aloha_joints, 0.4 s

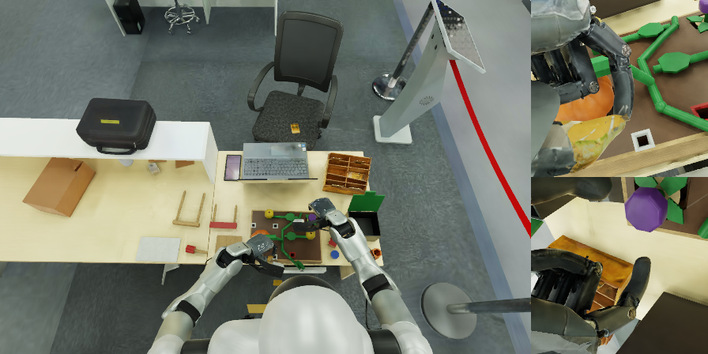R joints -43 -13 31 -76 62 39 9, 482 -174 124, 6 3 -100, 93 36 7, 53, tips 25 101 130, 18 159 138, 2 107 74, -20 110 78, -39 109 74. L joints -31 10 -44 -92 -43 -39 2, 312 16 133, -26 -30 -92, -84 53 7, 0, tips 56 -122 107, 53 -130 124, 28 -105 68, 7 -114 72, -12 -119 68. Camera 79 48 1291, 46 -1 -89, -4 -100 -1
[-0.544, 0.174, -0.763, -1.612, -0.755, -0.685, 0.032, 0.00, 0.056, -0.122, 0.107, 0.053, -0.130, 0.124, 0.028, -0.105, 0.068, 0.007, -0.114, 0.072, -0.012, -0.119, 0.068, -0.745, -0.229, 0.543, -1.322, 1.088, 0.683, 0.151, 0.58, 0.025, 0.101, 0.130, 0.018, 0.159, 0.138, 0.002, 0.107, 0.074, -0.020, 0.110, 0.078, -0.039, 0.109, 0.074]

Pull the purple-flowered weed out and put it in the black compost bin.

[-0.544, 0.174, -0.763, -1.612, -0.755, -0.685, 0.032, 0.00, 0.056, -0.122, 0.107, 0.053, -0.129, 0.124, 0.028, -0.105, 0.068, 0.007, -0.114, 0.072, -0.012, -0.119, 0.068, -0.753, -0.229, 0.571, -1.274, 1.099, 0.640, 0.105, 0.62, 0.025, 0.101, 0.130, 0.018, 0.158, 0.138, 0.002, 0.107, 0.074, -0.020, 0.110, 0.078, -0.039, 0.109, 0.074]
